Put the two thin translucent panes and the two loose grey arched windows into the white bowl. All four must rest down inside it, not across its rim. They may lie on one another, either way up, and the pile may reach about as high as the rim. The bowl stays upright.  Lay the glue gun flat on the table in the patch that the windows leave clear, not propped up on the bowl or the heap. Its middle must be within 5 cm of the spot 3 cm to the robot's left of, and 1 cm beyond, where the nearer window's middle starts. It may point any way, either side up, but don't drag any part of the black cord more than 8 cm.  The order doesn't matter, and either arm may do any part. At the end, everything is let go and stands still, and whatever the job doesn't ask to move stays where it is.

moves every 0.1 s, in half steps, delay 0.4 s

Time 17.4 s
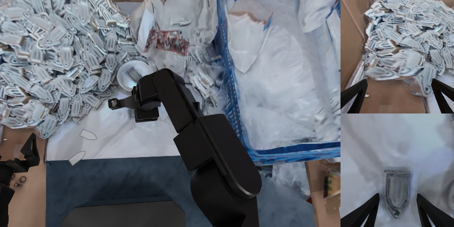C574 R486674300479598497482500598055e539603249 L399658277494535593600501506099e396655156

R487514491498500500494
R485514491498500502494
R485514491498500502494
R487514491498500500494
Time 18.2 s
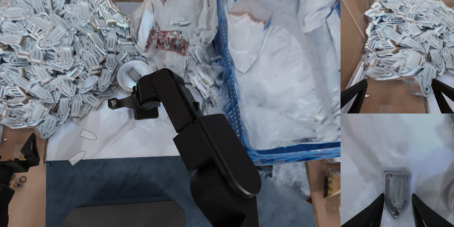C574 R486674301479598497482500598041e539603249 L399658277494535593600501506099e396655156

R485512487498498502494e492502501
R489512489498498502494
R489512487498498502494
R491512487498498500495
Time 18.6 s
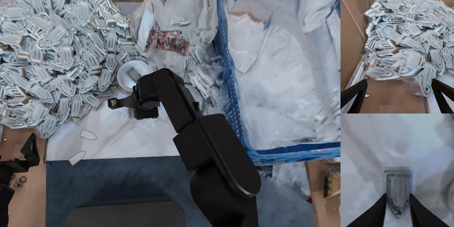C574 R486674301480598497483499598033e539602249 L399658277494535593600501506099e396655156

R491512489498498500507
R491512489
R491512487
R491512487
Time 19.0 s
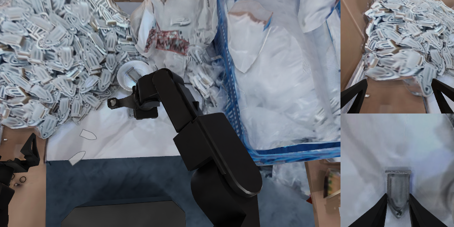C574 R486674301479598497483499599032e539602250 L399658277494535593600501506099e396655156

R491512489
R491512489
R491512489
R491512489
R491512487
R491512489
R491512489
R491512487
R491494489498504500500
R491476491498508500500
R486448507502524504500
R486426525504542506500
R484426557507550509500
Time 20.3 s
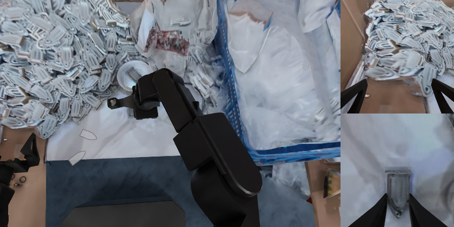C574 R486673301481598497485500599032e539602249 L399658277494535593600501506099e396655156

R475436578507554509500
R474466588508558507500
R462490590507558511500
R472524562502552506500
